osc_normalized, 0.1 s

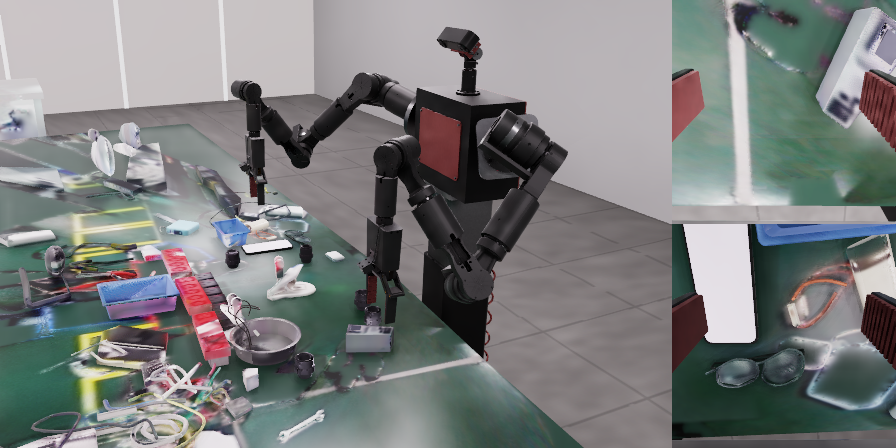R 447 -430 142, 0 3 -100, 2 -100 -3, 86. L 376 428 136, 1 -3 -100, 4 -100 3, 86. Camera 931 1679 846, -32 -88 -34, -94 34 0

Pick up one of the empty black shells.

[0.000, 0.000, 0.000, 0.000, 0.000, 0.000, -1.00, -0.033, -0.230, -0.037, 0.007, 0.022, 0.001, -1.00]
